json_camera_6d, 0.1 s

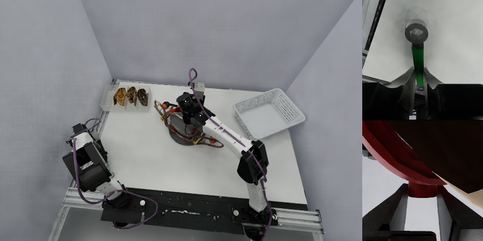R 60 -83 954, 15 -54 83, -98 -17 8, 42. L -401 210 985, -2 43 90, 85 -47 25, 15. Camera 985, 2 -54 -84
{"right": {"position": [0.060, -0.083, 0.954], "rotation": [-0.097, 0.825, 0.557, -0.983, -0.166, 0.075], "gripper": 0.042}, "left": {"position": [-0.401, 0.210, 0.985], "rotation": [-0.526, -0.771, 0.357, 0.850, -0.465, 0.247], "gripper": 0.015}}

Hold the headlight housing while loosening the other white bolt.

{"right": {"position": [0.064, -0.086, 0.955], "rotation": [-0.126, 0.800, 0.586, -0.964, -0.239, 0.119], "gripper": 0.027}, "left": {"position": [-0.409, 0.231, 0.990], "rotation": [-0.547, -0.744, 0.384, 0.835, -0.451, 0.315], "gripper": 0.000}}
